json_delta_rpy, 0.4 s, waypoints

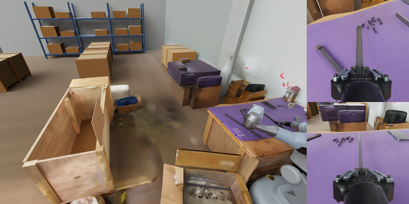R 479 -218 699, 86 -10 -51, -12 -99 0, 11. L 594 77 711, 53 -31 -79, -50 -87 0, 22. Camera -421 1371 1718, 83 -18 -53, -22 -98 0

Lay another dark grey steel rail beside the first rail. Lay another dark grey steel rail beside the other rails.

{"right": {"position": {"x": 25.3, "y": 68.7, "z": 9.4}, "rotation": {"roll": 14.9, "pitch": -1.0, "yaw": 4.0}, "grip": 0.00}, "left": {"position": {"x": -35.5, "y": 131.7, "z": 9.5}, "rotation": {"roll": -1.0, "pitch": 0.5, "yaw": 19.0}, "grip": 0.00}}
